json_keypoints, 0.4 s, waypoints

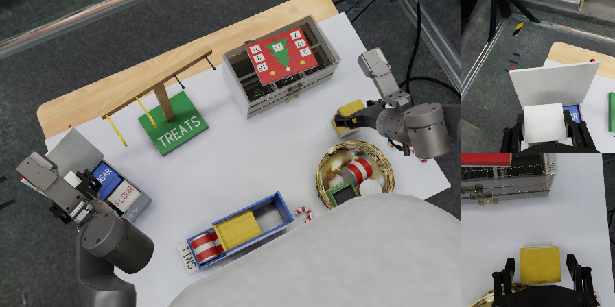R 320 -365 86, 50 -2 -86, -3 -100 1, 72. L 393 223 204, 64 29 -71, 41 -91 0, 52. Camera 123 31 1012, 24 -12 -96, -44 -90 0
{"right": {"points": [259.9, -362.7, 189.8, 321.5, -319.0, 85.9, 319.0, -410.9, 86.4]}, "left": {"points": [315.4, 187.8, 289.3, 407.3, 190.0, 204.2, 378.0, 255.5, 204.5]}}

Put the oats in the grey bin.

{"right": {"points": [260.1, -362.6, 189.9, 321.5, -319.0, 85.8, 319.0, -411.1, 86.5]}, "left": {"points": [321.5, 186.7, 287.2, 404.3, 210.3, 202.2, 390.6, 238.3, 202.4]}}
